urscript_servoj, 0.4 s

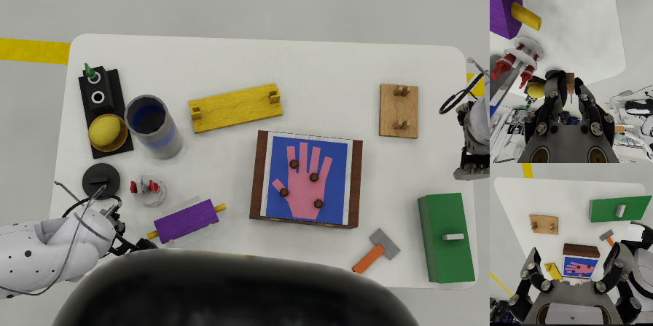R joints 29 -29 -41 -94 145 57 -51, 415 -400 242, 2 -14 -99, -99 -10 0, 123. L joints 50 -20 -5 -128 86 -46 -58, 215 286 102, 16 12 -98, -83 56 -6, 14. Camera 170 -9 1092, 20 2 -98, 8 -100 0
servoj([0.5009, -0.5130, -0.7072, -1.6426, 2.5243, 0.9920, -0.8942]) # right
rq_move(0) # right
servoj([0.8679, -0.3540, -0.0946, -2.2298, 1.4925, -0.8101, -1.0194]) # left
rq_move(227) # left

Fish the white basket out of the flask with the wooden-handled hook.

servoj([0.9319, -0.4680, -0.0122, -2.0998, 1.6287, -0.7867, -1.1051]) # left
rq_move(255) # left
